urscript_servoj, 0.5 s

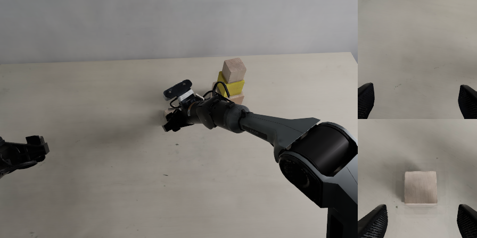R joints 36 123 -78 -2 15 1, 431 -6 69, 49 33 -81, 56 -83 0, 70. L joints 9 56 -33 0 29 1, 261 356 218, 68 14 -72, 21 -98 0, 86. Camera 5 9 726, 53 -2 -85, -3 -100 0
servoj([0.6344, 2.1414, -1.3649, -0.0272, 0.2532, 0.0219]) # right
rq_move(76) # right
servoj([0.1511, 0.9709, -0.5749, 0.0068, 0.5100, 0.0191]) # left
rq_move(34) # left

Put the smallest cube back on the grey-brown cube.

servoj([0.6344, 2.1384, -1.3823, -0.0361, 0.2528, 0.0278]) # right
rq_move(78) # right
rq_move(36) # left
